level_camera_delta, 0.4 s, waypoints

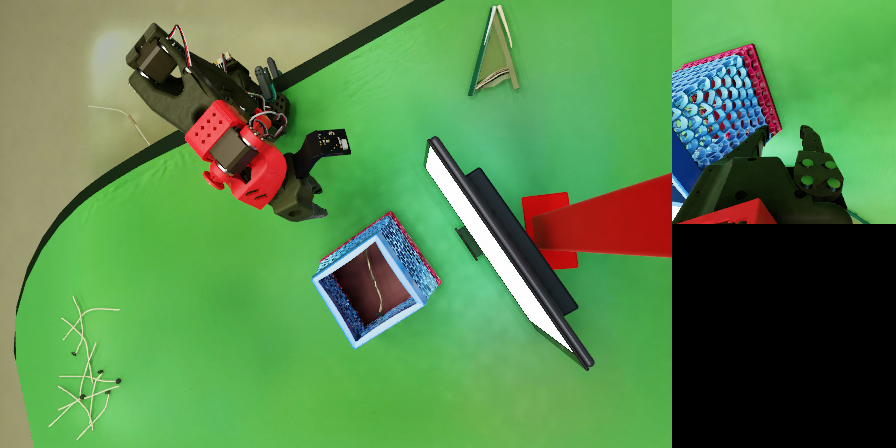R -160 454 56, 19 96 -21, -30 26 92, 27. Camera 557, -29 96 5, 96 29 0

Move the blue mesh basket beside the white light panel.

done
